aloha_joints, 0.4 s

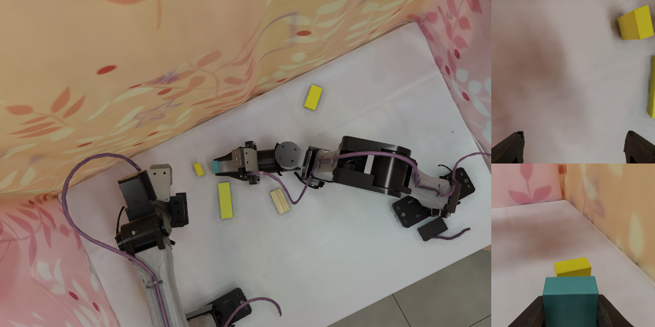R joints 48 134 51 74 -20 -3, 311 114 65, 38 92 -14, 92 -38 0, 28. L joints -8 85 67 -61 4 15, 290 258 151, 18 -9 -98, -41 -91 1, 60. Camera 221 89 1227, 6 -3 -100, -47 -88 0
[-0.145, 1.481, 1.168, -1.066, 0.062, 0.268, 0.67, 0.830, 2.337, 0.893, 1.296, -0.347, -0.051, 0.32]

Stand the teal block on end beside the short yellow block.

[-0.145, 1.481, 1.168, -1.066, 0.062, 0.268, 0.67, 0.828, 2.364, 0.893, 1.323, -0.330, -0.038, 0.14]
